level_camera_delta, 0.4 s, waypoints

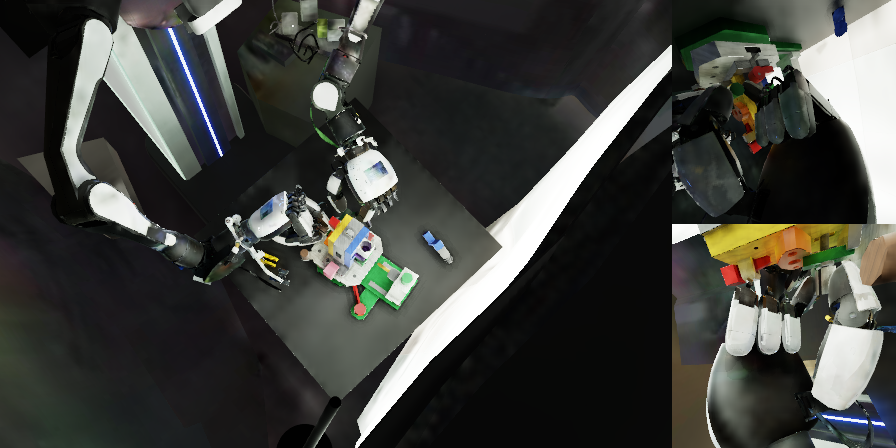R -27 1170 321, 69 65 32, -46 74 -50, 16, tips 37 94 68, 39 51 73, 22 74 5, 36 74 -9, 47 74 -25. L 26 1171 355, -52 49 -70, 81 1 -59, 12, tips 43 -90 73, 42 -49 75, 28 -73 16, 41 -70 3, 56 -67 -11. Camera 1244, 0 96 27, 100 0 0

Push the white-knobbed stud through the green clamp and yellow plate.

R500499497500502500515t500502501i500499500 L500500500500501499517t500497501i500502501
